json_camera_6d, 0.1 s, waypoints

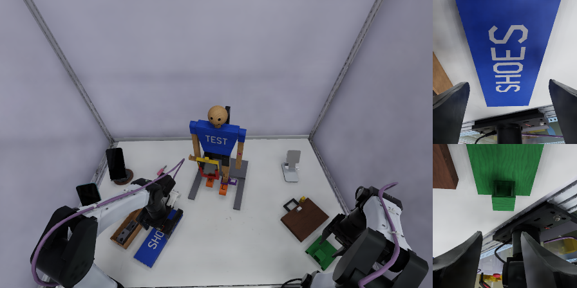R 384 351 681, -12 75 65, 59 58 -56, 46. L -224 335 773, 1 69 72, 91 29 -29, 90. Camera 836, 0 -69 -72
{"right": {"position": [0.384, 0.351, 0.681], "rotation": [0.799, -0.317, 0.511, 0.589, 0.585, -0.558], "gripper": 0.046}, "left": {"position": [-0.224, 0.335, 0.773], "rotation": [0.407, -0.662, 0.629, 0.913, 0.290, -0.286], "gripper": 0.090}}

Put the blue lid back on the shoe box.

{"right": {"position": [0.384, 0.351, 0.681], "rotation": [0.803, -0.320, 0.503, 0.584, 0.589, -0.558], "gripper": 0.046}, "left": {"position": [-0.222, 0.343, 0.788], "rotation": [0.411, -0.661, 0.627, 0.911, 0.296, -0.286], "gripper": 0.090}}
